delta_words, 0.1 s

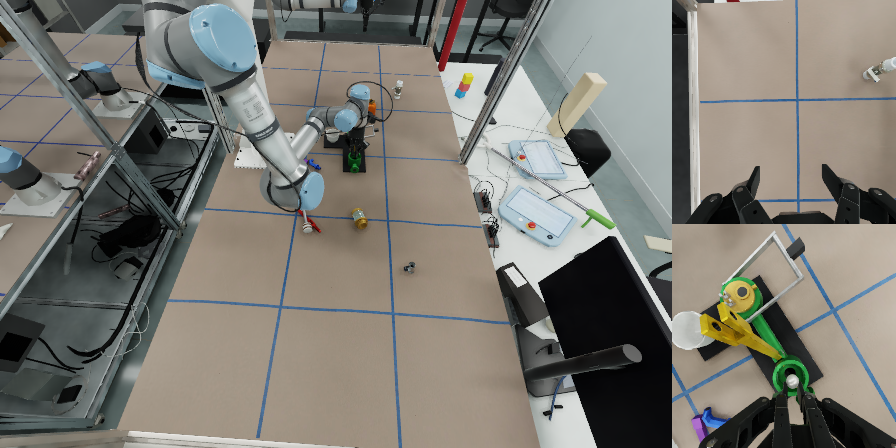R 100 928 1034, 0 100 1, 83 0 -56, 19. L 185 763 1954, 0 100 4, -7 4 -100, 87. Camera 1009, 1 83 56, 100 -1 0

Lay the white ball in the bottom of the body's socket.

R left 2 down 11 near 1 tipaway 0 open 13
